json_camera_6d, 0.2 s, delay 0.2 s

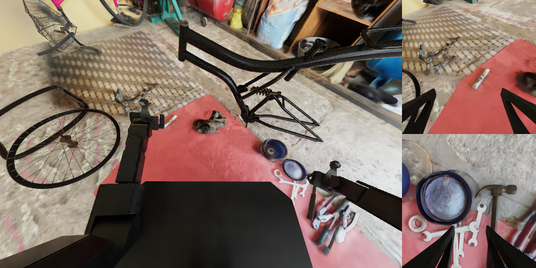R 578 236 653, 15 20 97, 87 43 -22, 47. L -248 -91 634, -10 -49 87, 99 6 15, 99. Base. Camera 770, 0 -49 -87
{"right": {"position": [0.578, 0.236, 0.653], "rotation": [0.462, -0.880, 0.110, 0.875, 0.432, -0.219], "gripper": 0.047}, "left": {"position": [-0.248, -0.091, 0.634], "rotation": [0.123, -0.871, -0.476, 0.988, 0.061, 0.145], "gripper": 0.099}, "base": [0.000, 0.000, 0.000]}

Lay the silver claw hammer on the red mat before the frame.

{"right": {"position": [0.609, 0.270, 0.642], "rotation": [0.488, -0.868, 0.091, 0.856, 0.455, -0.246], "gripper": 0.047}, "left": {"position": [-0.249, -0.091, 0.634], "rotation": [0.123, -0.871, -0.476, 0.988, 0.060, 0.146], "gripper": 0.099}, "base": [0.000, 0.000, 0.000]}
